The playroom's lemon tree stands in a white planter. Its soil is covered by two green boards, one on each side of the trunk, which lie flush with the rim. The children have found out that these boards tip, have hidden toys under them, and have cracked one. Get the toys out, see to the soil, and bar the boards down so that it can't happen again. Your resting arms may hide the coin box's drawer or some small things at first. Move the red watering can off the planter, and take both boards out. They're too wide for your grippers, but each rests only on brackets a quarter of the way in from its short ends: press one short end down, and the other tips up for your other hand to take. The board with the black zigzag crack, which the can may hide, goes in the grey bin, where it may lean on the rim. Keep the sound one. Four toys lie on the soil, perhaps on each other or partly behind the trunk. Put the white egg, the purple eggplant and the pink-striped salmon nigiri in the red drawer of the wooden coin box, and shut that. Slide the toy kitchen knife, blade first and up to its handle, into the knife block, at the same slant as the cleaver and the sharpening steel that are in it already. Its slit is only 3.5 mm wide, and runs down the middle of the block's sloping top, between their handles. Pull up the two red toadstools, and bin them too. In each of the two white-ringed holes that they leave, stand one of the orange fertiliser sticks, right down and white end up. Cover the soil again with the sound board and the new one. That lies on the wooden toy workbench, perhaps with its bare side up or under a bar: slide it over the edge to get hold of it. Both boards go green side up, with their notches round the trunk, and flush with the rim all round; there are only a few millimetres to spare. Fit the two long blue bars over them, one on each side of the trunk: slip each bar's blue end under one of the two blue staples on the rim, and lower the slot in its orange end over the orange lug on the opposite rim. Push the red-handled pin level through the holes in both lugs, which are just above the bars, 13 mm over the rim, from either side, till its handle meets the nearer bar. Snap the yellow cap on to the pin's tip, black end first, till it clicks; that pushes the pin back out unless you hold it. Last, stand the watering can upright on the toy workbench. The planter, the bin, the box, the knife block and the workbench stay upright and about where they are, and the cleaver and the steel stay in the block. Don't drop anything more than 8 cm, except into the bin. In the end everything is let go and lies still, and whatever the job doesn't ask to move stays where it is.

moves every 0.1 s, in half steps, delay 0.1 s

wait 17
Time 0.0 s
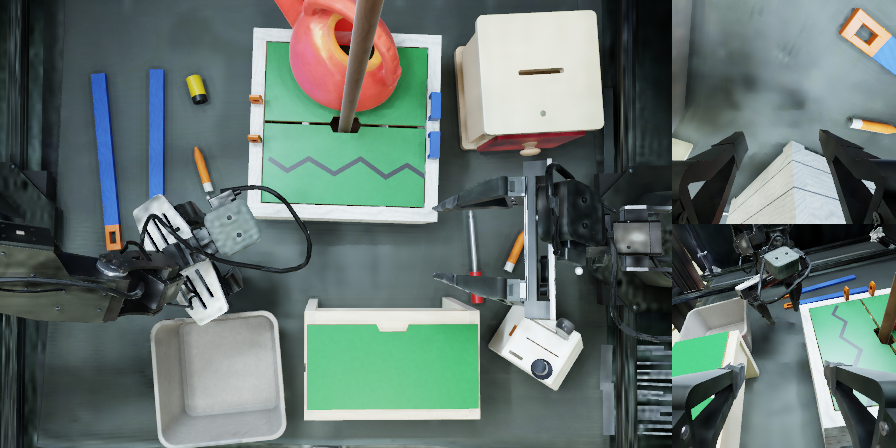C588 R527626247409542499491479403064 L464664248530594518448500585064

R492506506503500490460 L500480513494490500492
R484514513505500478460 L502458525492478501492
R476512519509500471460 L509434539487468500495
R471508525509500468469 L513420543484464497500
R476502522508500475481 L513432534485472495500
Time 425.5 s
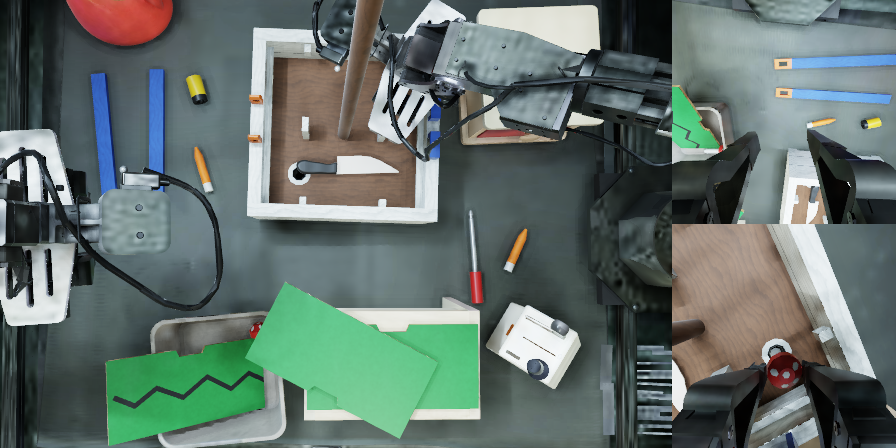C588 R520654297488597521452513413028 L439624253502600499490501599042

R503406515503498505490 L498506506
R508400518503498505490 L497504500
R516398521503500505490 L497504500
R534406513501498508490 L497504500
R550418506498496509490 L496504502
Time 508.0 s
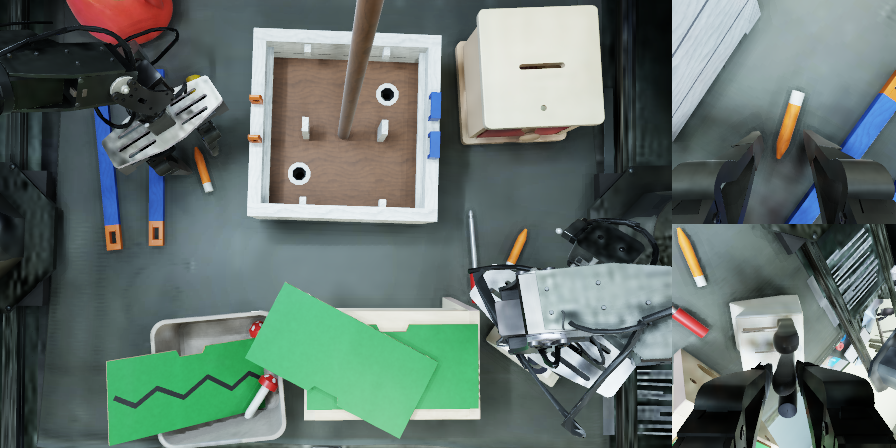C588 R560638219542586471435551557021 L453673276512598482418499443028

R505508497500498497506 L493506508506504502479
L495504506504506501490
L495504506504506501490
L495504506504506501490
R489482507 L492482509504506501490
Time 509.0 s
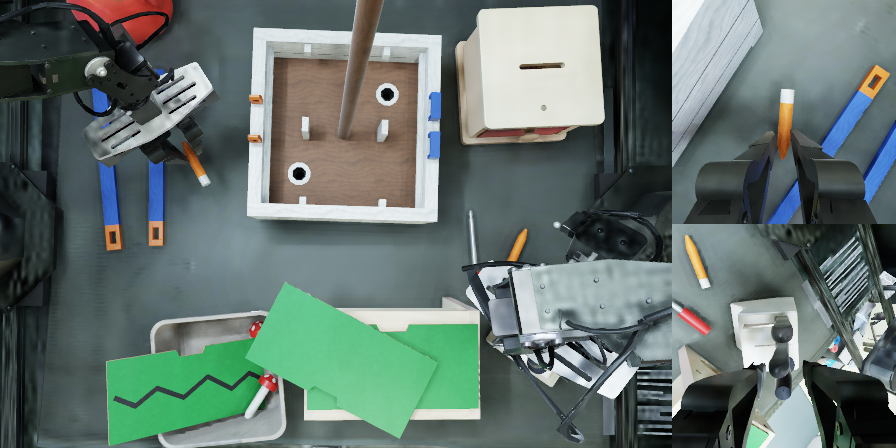C588 R558632221544585471435552555029 L453661276512597481417499444011

R465458520502510513500 L530430499488488492490
R465462520502514520500 L537432497487486491490
R464468517502518525500 L541434495485486490490
R463472518502520528500 L542434494485484490490
R471478515502514523500 L528456501491490492490
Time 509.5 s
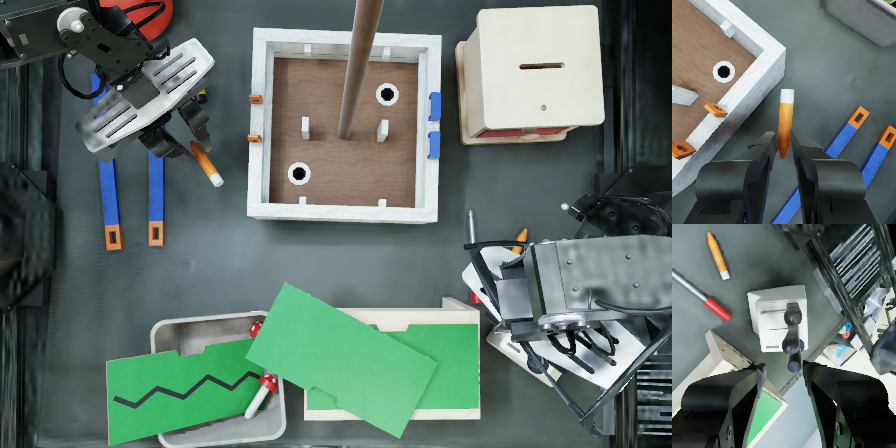C588 R552626225533589469435545560029 L461645273522593469423497436011

R473478513502514523500 L528456498491490492490
R469476515502518525500 L534450497489486491490
R464474517502520528500 L542438494485484490490
R474482515502516520500 L530456499491490492490
R477484515500514518500 L528456498491488492490
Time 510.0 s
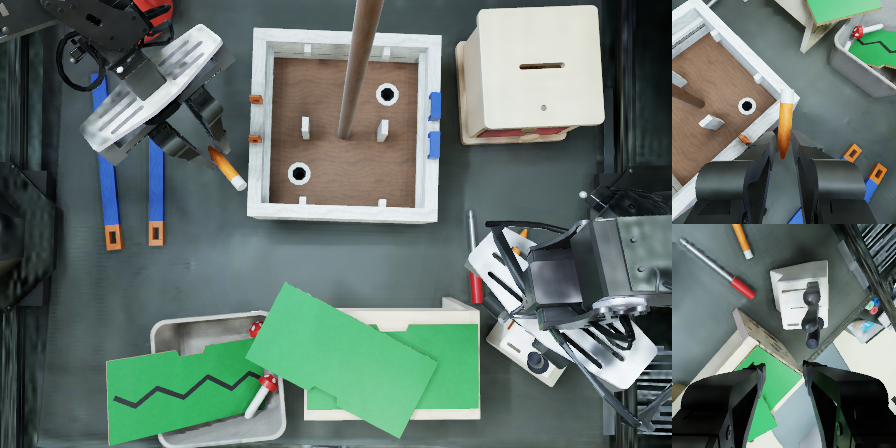C588 R546622227515593468434534567029 L469633270532586461430494429011

R474484518502516523500 L535448496489486491490
R469480521502520525500 L543438492485484490490
R477486515503516518500 L530458496491490492490
R477486515503516518500 L531458495491490492490
R473484516502516523500 L539448488488486490490
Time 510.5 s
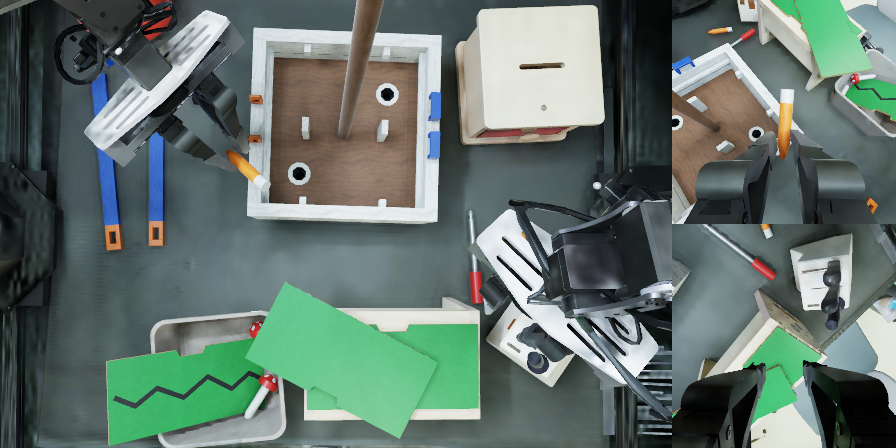C588 R541619230498595468437524574029 L476622268543578455437490423011

R470480519501518527500 L546438487484484489490
R465478523501522530500 L552442473480482486490
R464474524501524533500 L556450466479480485490
R469480521502520525500 L546464471485484487490
R466478521502520528500 L545480462482484487490
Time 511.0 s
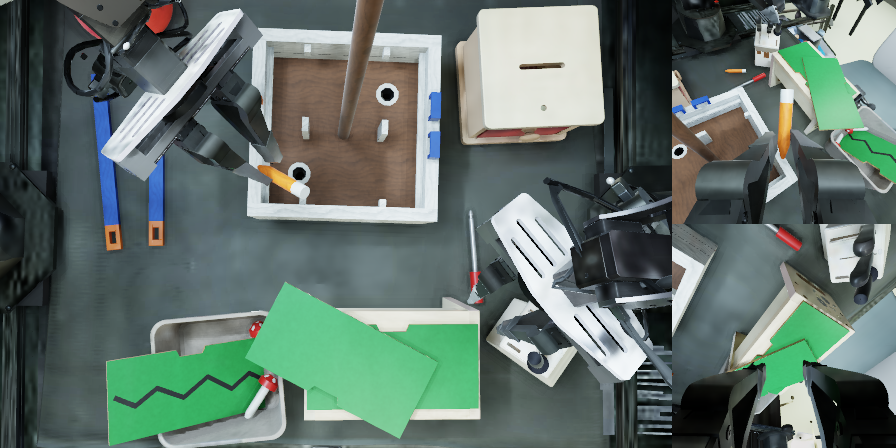C588 R535615233476592470443512582029 L487609262557565449446483417011

R461476524501524533500 L549492449478480486490
R469478521501520527500 L538504456482484490490
R470480519502518525500 L533520452484484491490
R468480522503518527500 L533532446482482490490
R467478520503518527500 L533536444482484490490
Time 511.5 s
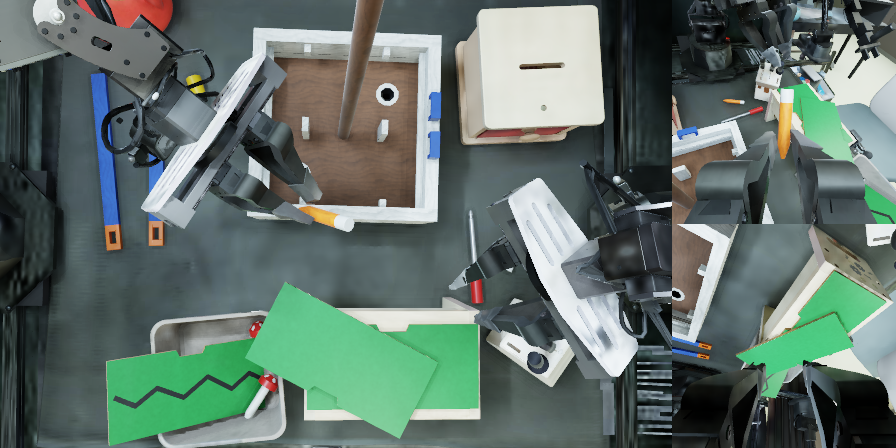C588 R529611236455586476454501589029 L496607253570550448455474414011

R467478520502518528500 L528536445484486491490
R467476517501518530500 L525538453485486493490
R469478515501516527500 L523540461487488497490
R470478514501516527500 L512534476493492502490
R470478514502514525500 L503526490
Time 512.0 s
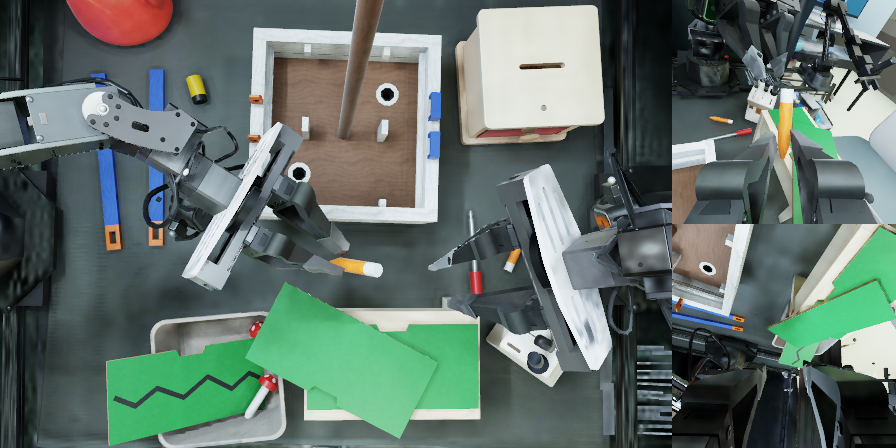C588 R523607240436575484467492594029 L502610242579537450461467414011

R474478512503514524500 L500522497
R478480510503510521500 L498520499
R482484506501508517500 L497520497
R484486507501506514500 L498520496
R485486505502506513500 L498520496
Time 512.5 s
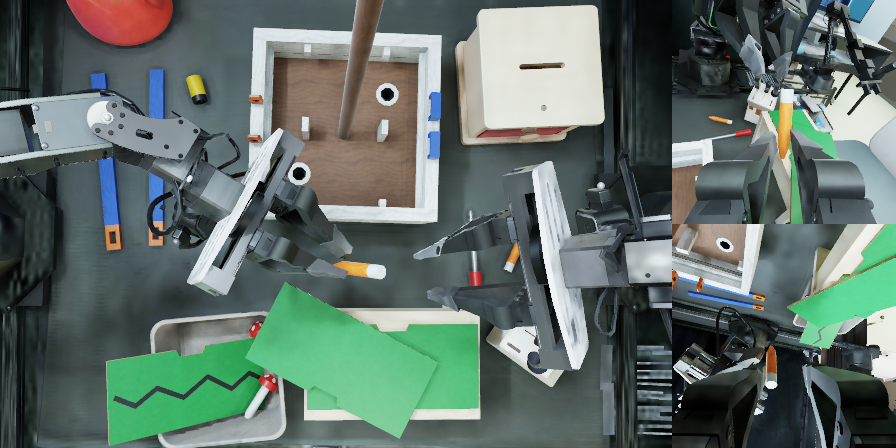C588 R519605243425566491477487597029 L503611242580536451462466414011

R485484505502506513500 L498520496
R486484504502506513500 L498520496
R489488504501504511500 L498520496
R492490501501502508500 L498518499
R494490500 L497512497
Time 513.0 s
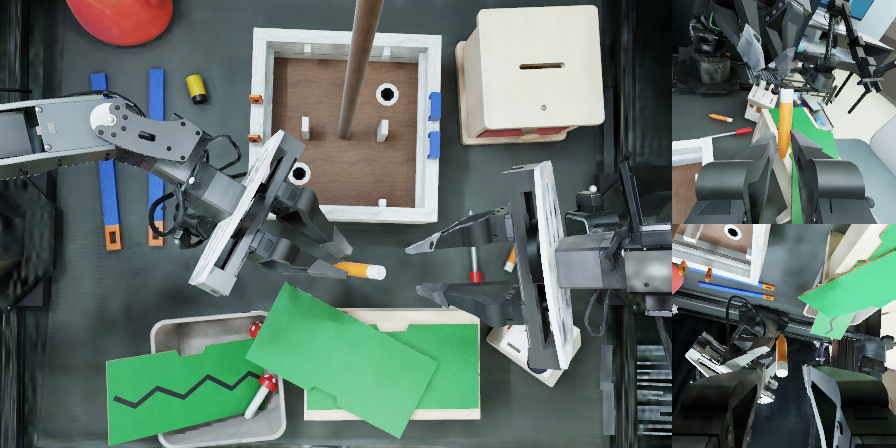C588 R517603244421561495482485597029 L503612241579537451463466414011

R496492499 L498506499
R496492499
R496492499
R496492499
R496492499
R496492499
R496492499
R496492499
R496492499
R496492499
R497492500
R497492500
R497492500
R496492499
R496492499
R498492499
R498494499
R483500498500500503509
R470504498500498503509
R462508499502498501505
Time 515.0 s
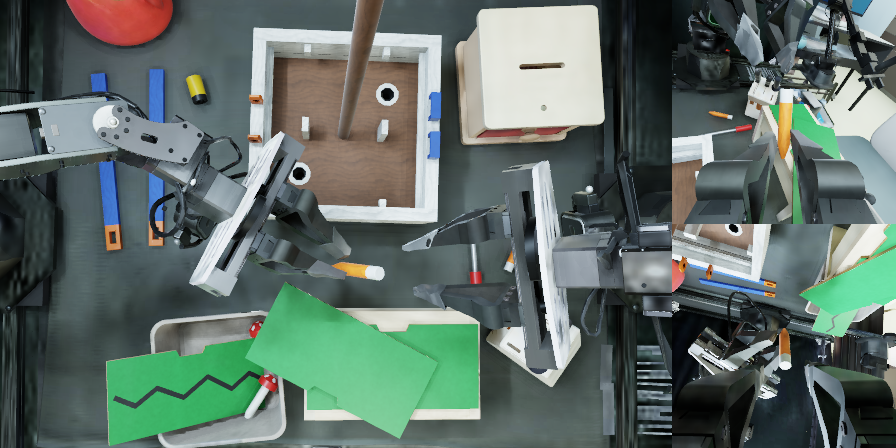C588 R516604244420560495483485597035 L503614241579538451463467413011

R460502500
R466494500
R470494501
R475494502
R475492502
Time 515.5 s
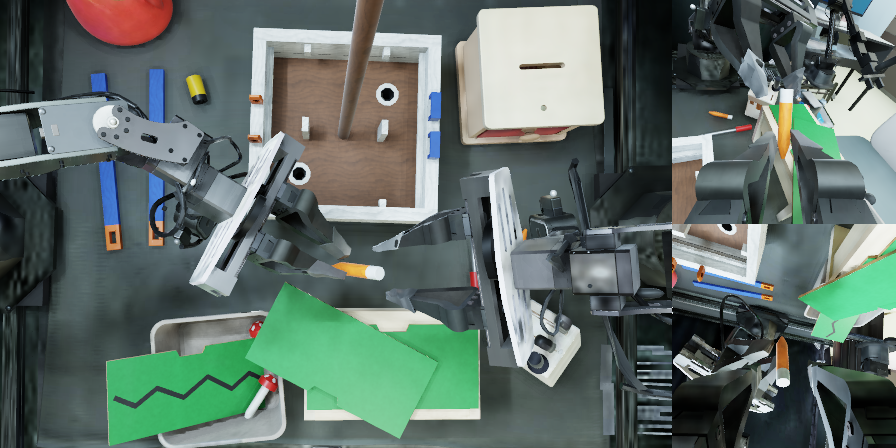C588 R510608243421561495482485597038 L503614241579538451463467413011

R479490503
R480488502
R482490503
R480490504
R482490503
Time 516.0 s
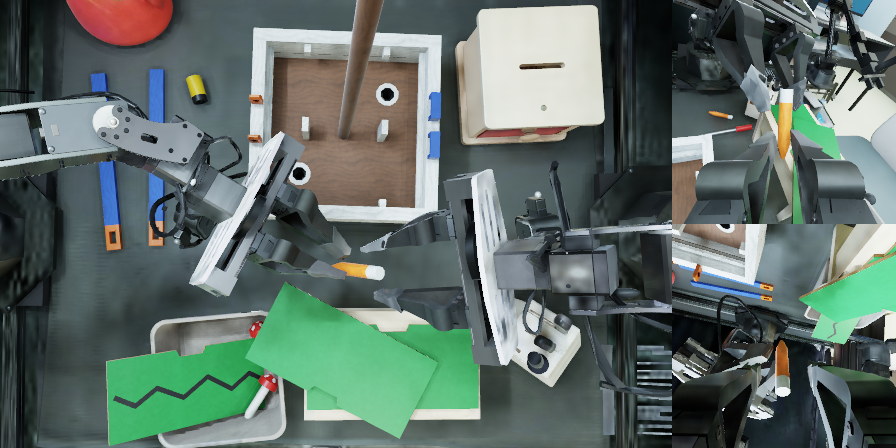C588 R508610243421561495482485597038 L503614241579538451463467413011

R482490503
R485484503
R487484502
R489484504
R490484502
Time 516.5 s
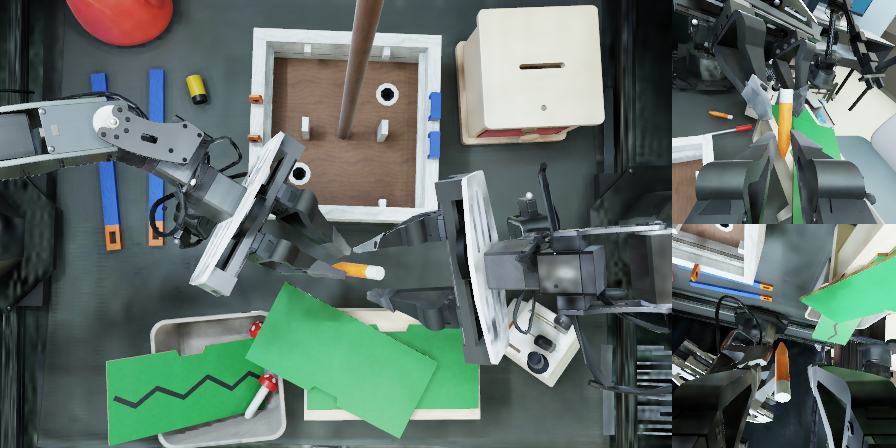C588 R507610243421561495482485597038 L503614241579538451463467413011

R489482504
R490484502
R490484505
R490482502
R490482502
R490482502
R490482505
R492484503
R493488502
R493488502
R493490502
R493490502
R494490500
R495488503
R495488503
R495488503
R494488500
R494488500
R496492502
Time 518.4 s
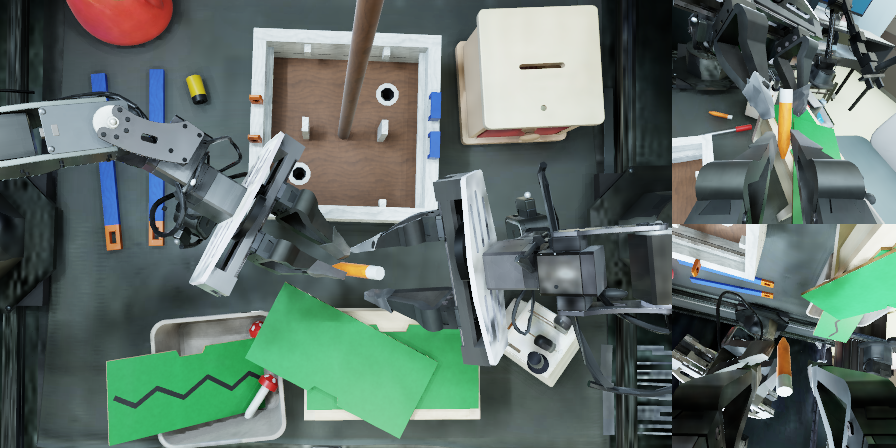C588 R506609243421561495482485597038 L503614241579538451462467413011

R496492502
R496492502
R496494502
R496492502
R496494502
R496494502
R496494502
R496494502
R496494502
R499494502
R499496502
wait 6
R499500502500500500462
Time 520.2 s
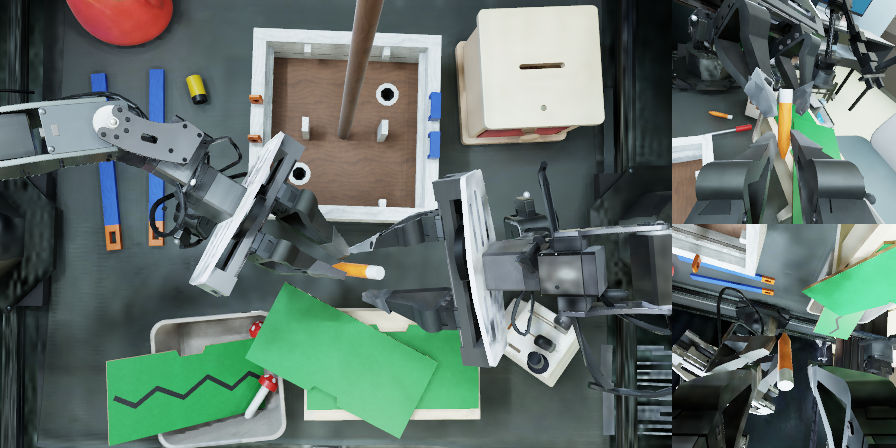C588 R505608243420560495482485597038 L503614241579538451462467413011

R499500502500500500462
R500502500500500500477
R502502501500500500490
R502502501500500500490
R500500500500500500490
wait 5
R504502501 L498502499500500500520
R507504501 L498500499500500500520
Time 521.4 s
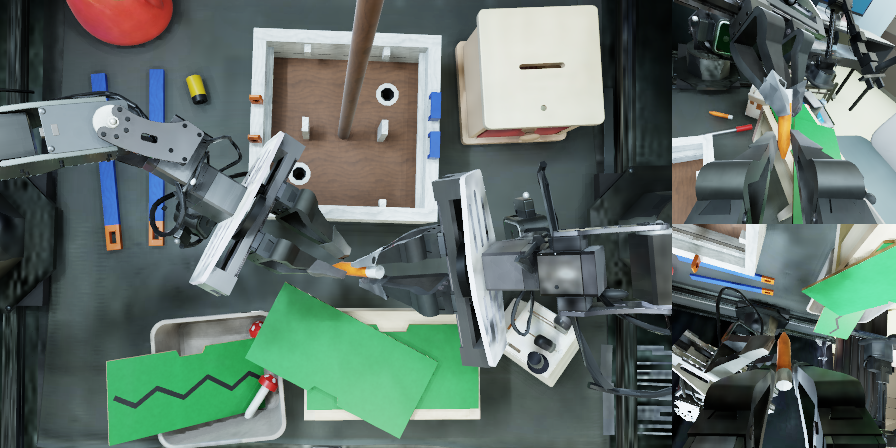C588 R505608243420560494482485597011 L503614241579538451463467413013

R507504501 L475490513500502500515
R507504501 L454478529
R507506501 L439478540508502491500
R507506501 L437486546514504483500
R522506527498504490490 L450502531521508476500
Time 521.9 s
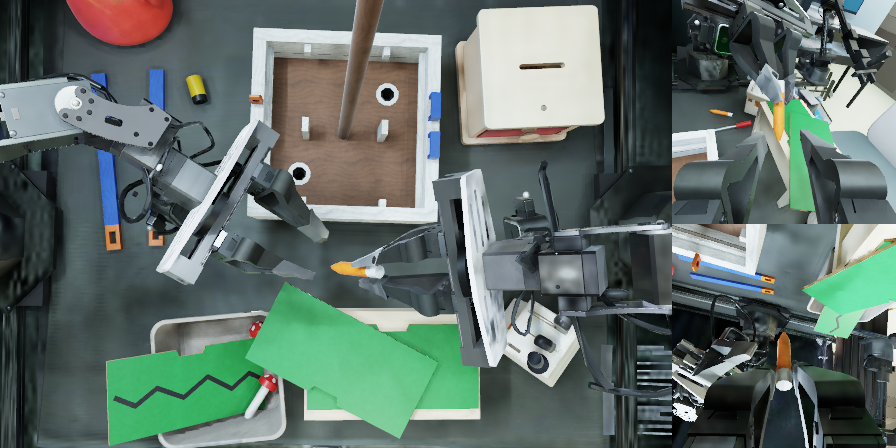C588 R505608243420559494482485597011 L495611244578537450459471414029

R537506552497508482490 L466512518523510473500
R531508550496508483490 L481512510516506482500
R531504553496508483490 L487510510513504485500
R533498557497506482490 L487512512514504483500
R539500568497508479490 L485512511517506480500
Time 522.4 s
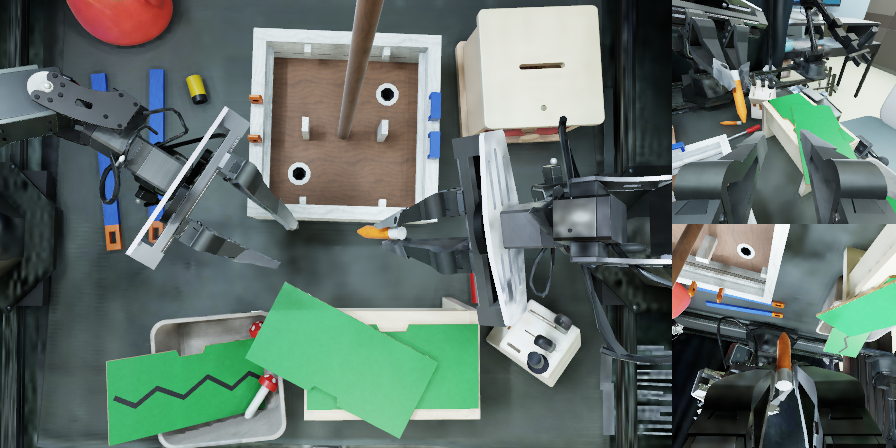C588 R512611253428569497485488598011 L489614246580532449449492415029

R528498550496506486490 L490510512509502487500
R526502549495506485490 L491510511509502487500
R530506554496506483490 L488516511513504485500
R535510570497508479490 L485518511516506482500
R523508554497508485490 L490516512510504488500
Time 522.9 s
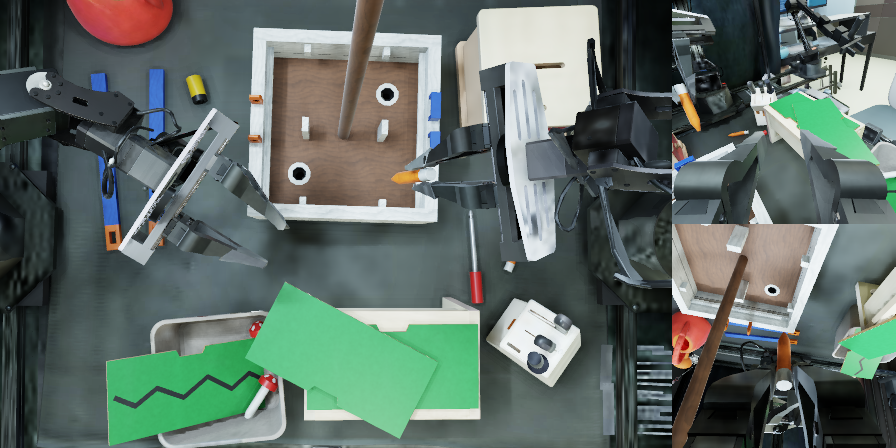C588 R519612266438578500488491599011 L486616246581527448444510418029

R522512551496506483490 L491514511510504488500
R524518555496506480490 L488516511513504485500
R532522570497508479490 L487518510517506483500
R522516551496506486490 L490516512510502488500
R521516549496506486490 L489516509510504488500
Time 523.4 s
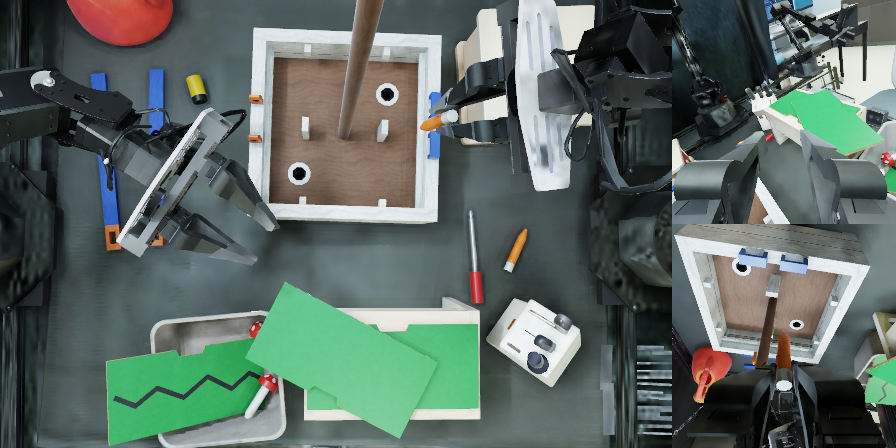C588 R526616280449586502493494600011 L483618246581524446442527423029

R526518556496506483490 L487518510513506485500
R531524569497506479490 L487518510516506482500
R524516552497506485490 L490514512510502488500
R524516552497506485490 L489514509510504488500
R526520559497506482490 L487516510515504486500
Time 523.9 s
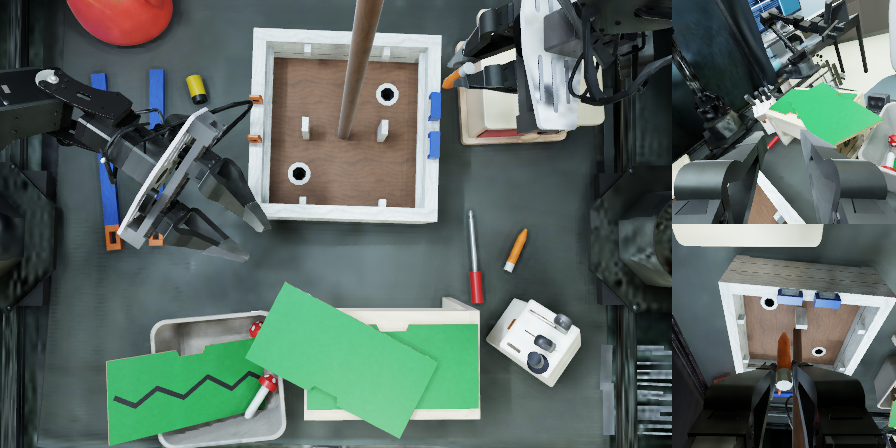C588 R531621292460592502497497600011 L481621247581520444442542430029

R534524571497508479490 L485520508517506483500
R524516555497506485490 L488516508510504488500
R524516552497504485490 L487516510514506483500
R526518559499504483490 L482520508520508477500
R524514549499504486490 L484518510516506482500
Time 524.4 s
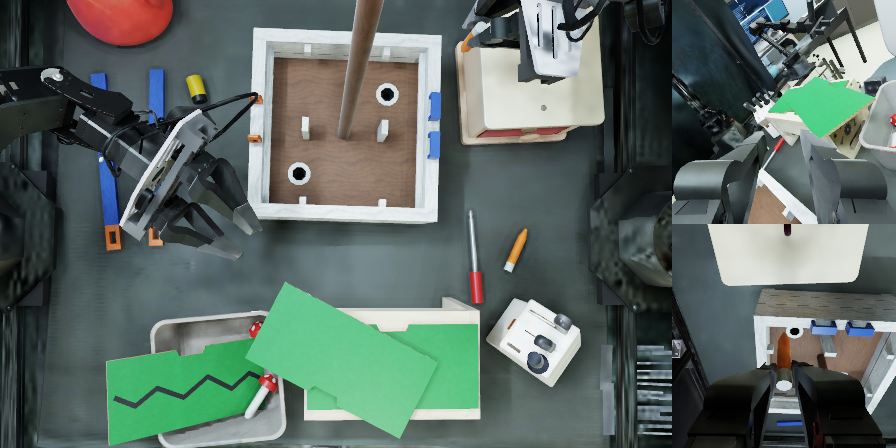C588 R537625305473596501501499600011 L478624247580517442444558441029

R513506527499504492490 L482518508517508480500
R502498507 L478524507524510475500
L475528508528512471500
L474528506528512471500
L474526506526514470500
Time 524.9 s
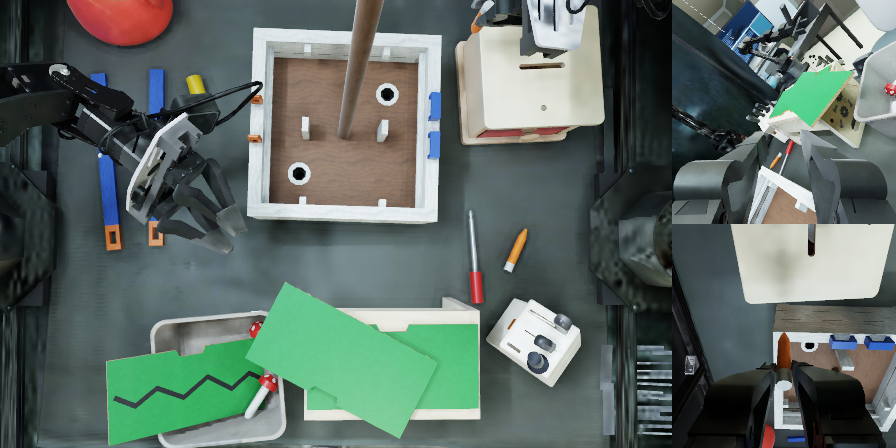C588 R539627310477597501503499600011 L475628247577513438454578458029

R498496499 L472526508526514470500
L471526507528514471500
L472526505528512471500
L472528505528512471500
L472528505529514469500
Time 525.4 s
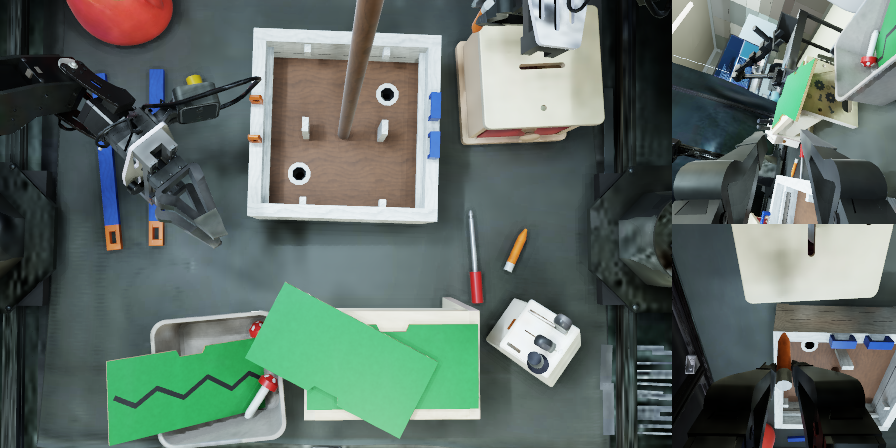C588 R539627310478597501503499600011 L470634248573510432471594483029

L487528491526512470500
L501528474523512473500
L524520460514508483500
L537512450507504492500
L539506454
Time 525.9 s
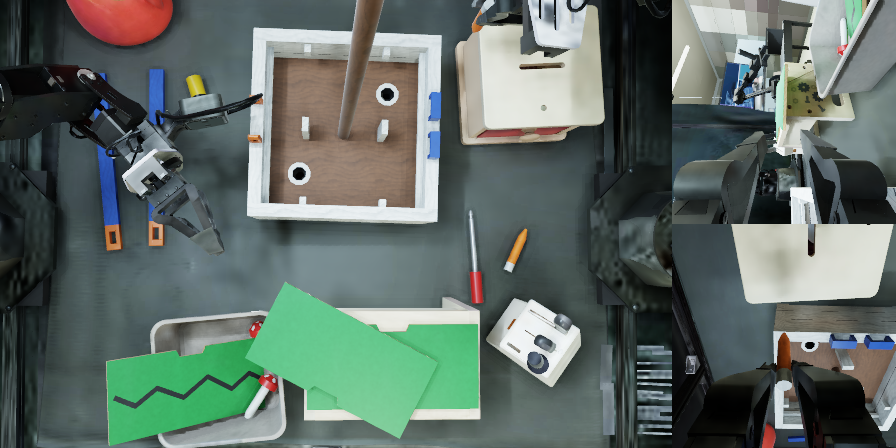C588 R539627310478597501503499600011 L470639243569509428488599501029

L533504468
L528502477
L524502481
L523502480
L521502479
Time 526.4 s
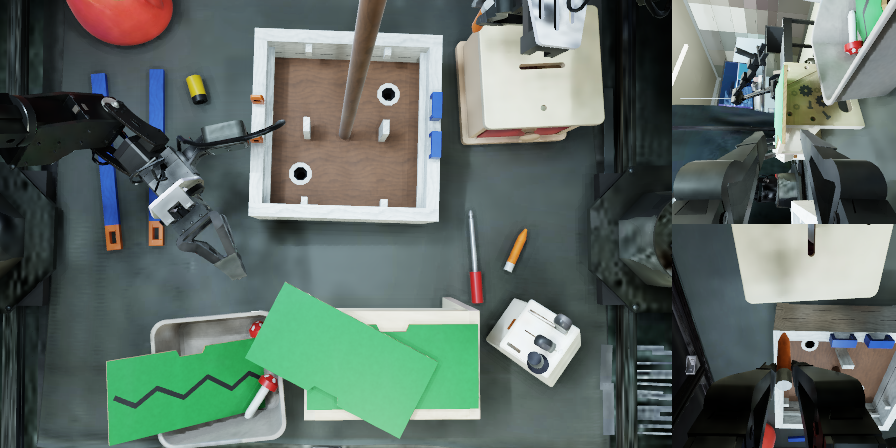C588 R539627310478597501503499600011 L476640238570509429488599501029

L518502473501506498500
L516500472501508498500
L513502469501508498500
L512502468501508498500
L512502468501508498500
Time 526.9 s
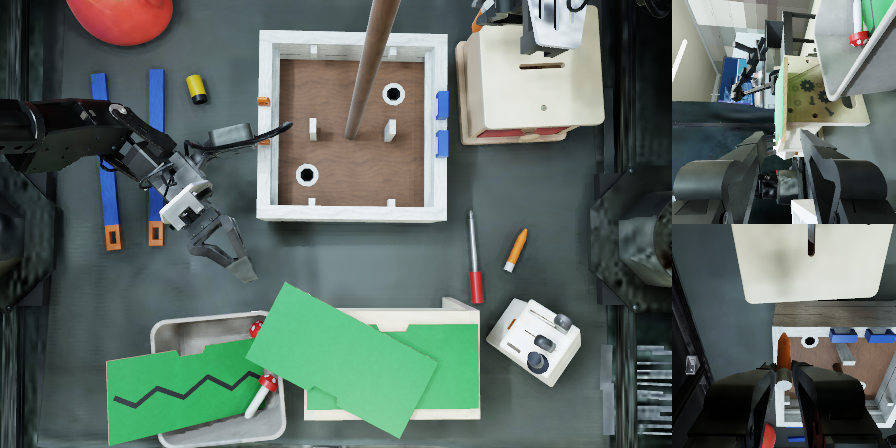C588 R539627310478597501503499600011 L478640237571509431489599501029

L510502467501510498500
L505502467501510498500
L502502470500510500500
L500500500500500500500
L500500500
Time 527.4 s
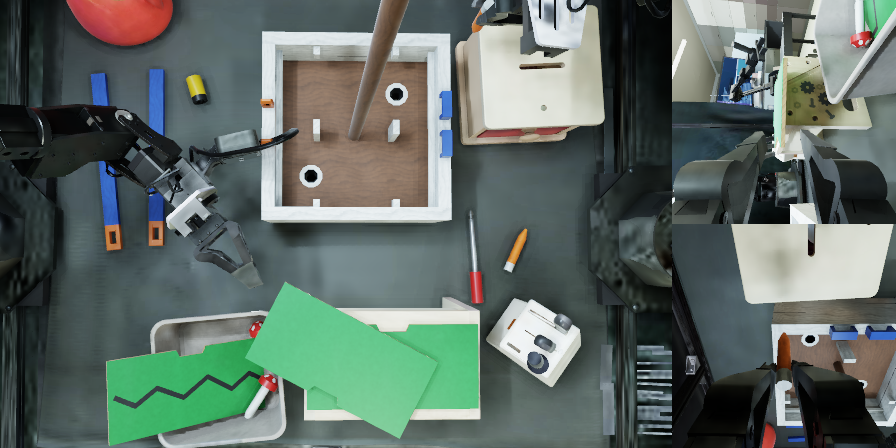C588 R539627310478597501503499600011 L480641235571509430488599501029

L493498508
L493498508
L495498503
L500498503
L502500501
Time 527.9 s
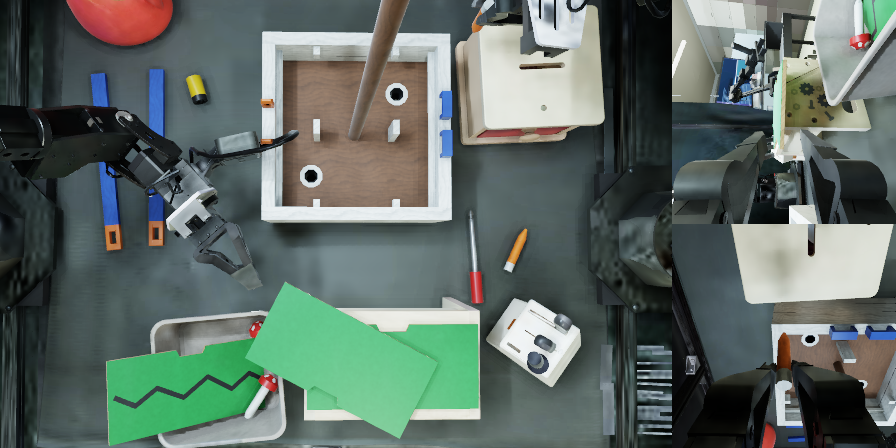C588 R539627310478597501503499600011 L479641235571509430488599501029

hold
hold
hold
hold
hold
hold
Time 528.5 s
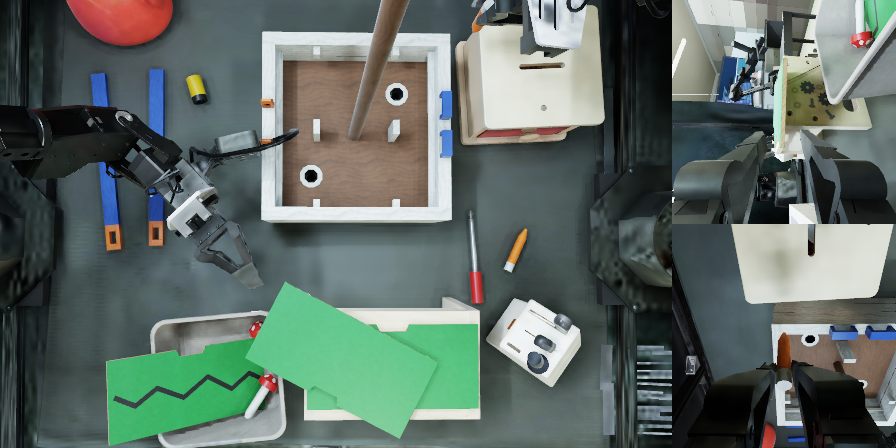C588 R539627310478597501503499600011 L480641235571509430488599501029

hold
hold
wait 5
R495502496499488502490 L495486496499500502495
R491502495499478502490 L492472493499500502495
R487504491497466503490 L490460494
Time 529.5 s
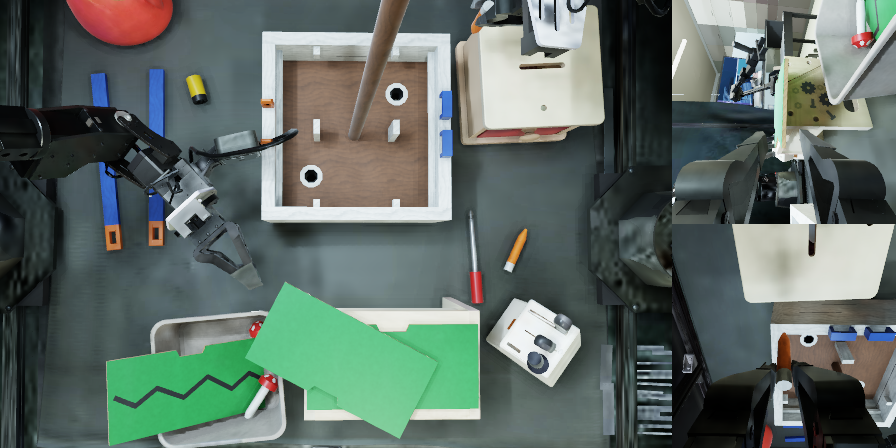C588 R539627310478597500499500600011 L479640235571509430488599500027

R484502491497458503490 L488456492
R482504490497456503490 L488458492
R482504493497458503490 L489458491503498500500
R484504491497458503490 L497464492503486500500
R482502490497456503490 L501470493504476498500
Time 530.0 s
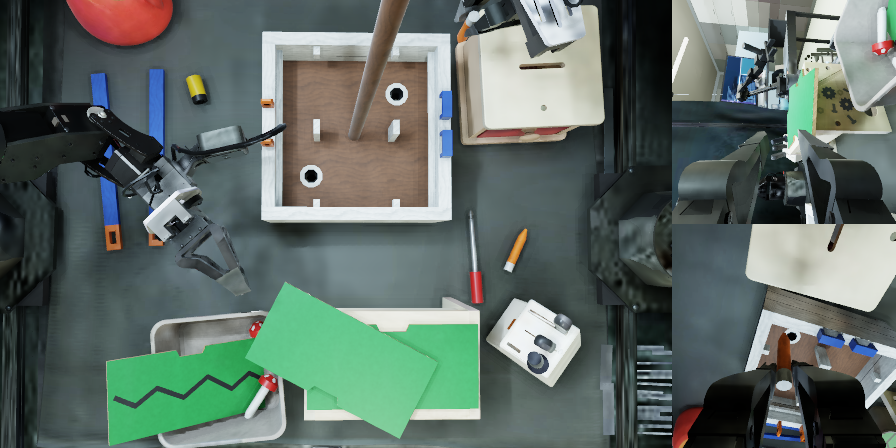C588 R535628307478597491467501594011 L477631234573509432488599500025

R482502490497454503490 L507474495504466498500
R481502489497456503490 L511476499505460497500
R481504489496456505490 L513488500505456497500
R479504487496454505490 L511500502504456495500
R480502486497454503490 L510526503501462498500
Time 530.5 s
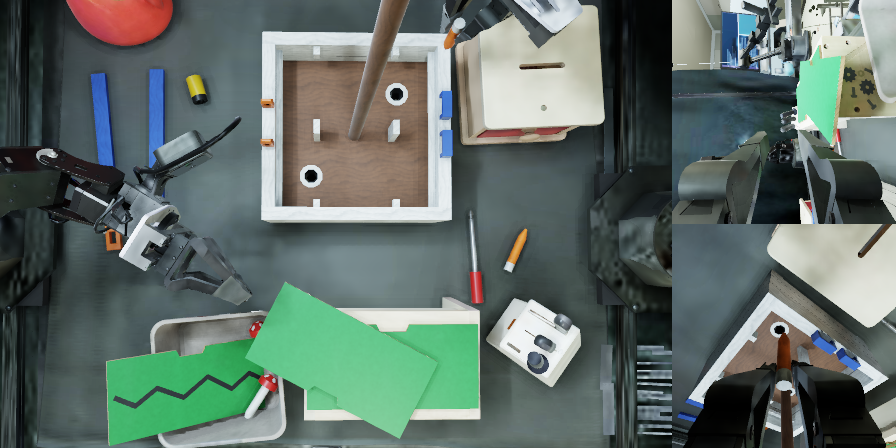C588 R531630305481596481437503578011 L479626234589509455491600502025

R480502483497454503490 L507546504500466500500
R479502485497454503490 L505538504499478502500
R479502485497454503490 L502520501497490503500
R479500485498454506490 L503508503
R479500485498454506490 L502506501
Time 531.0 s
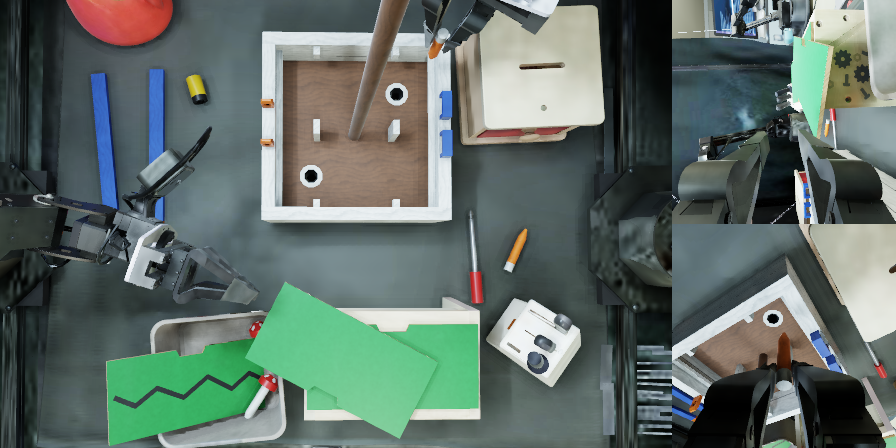C588 R527632302487595472414503551011 L480631234595508471492600502025

R480500486499454504490 L500506500
R480500486499454504490 L500504500
R482500487497458503490 L501506498
R484498489497462503490 L501506498
R487506491500470503490 L500504500
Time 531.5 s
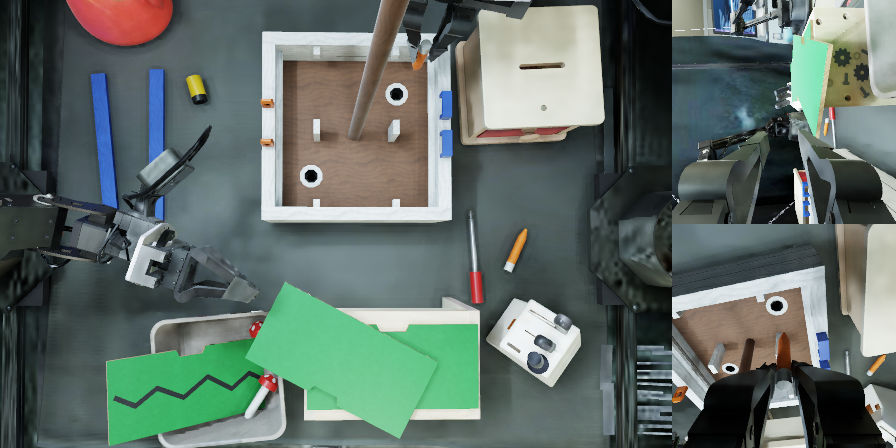C588 R523633300495594467402502519011 L480632234595508471492600501025

R488512492500474503490 L500504500
R491524492500480503490
R494534495500488503490 L501504498
R497534497502494501490 L501504498
R501536496 L501504498
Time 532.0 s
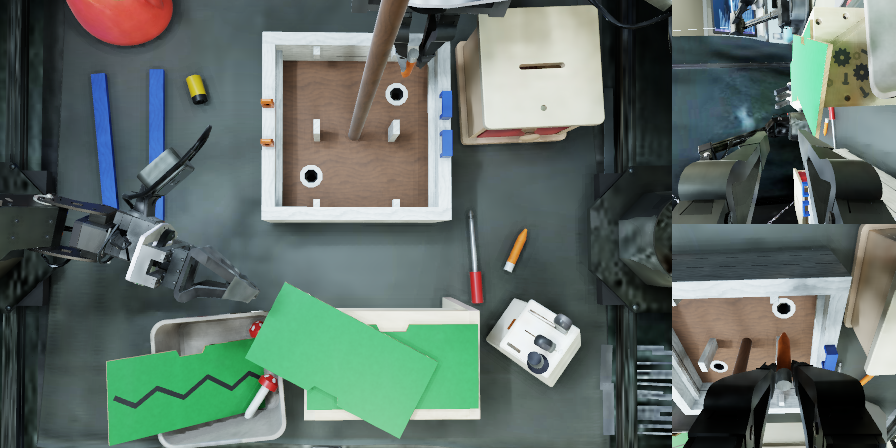C588 R521638299499594466400501505011 L480632234595508472492600501025

R501532493
R502528491 L500504500
R502522491
R504520493
R502518494
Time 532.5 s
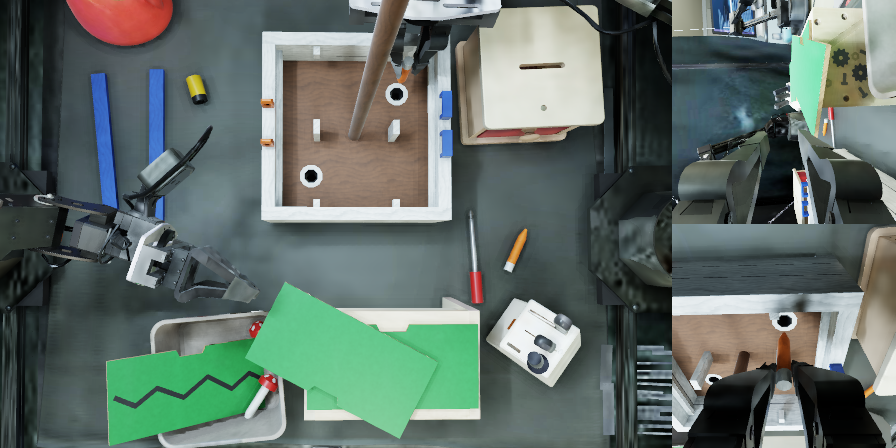C588 R521644299499594466400501504011 L480632234595509471491600501025

R502518494
R504512493
R504510493
R502510494
R504508493
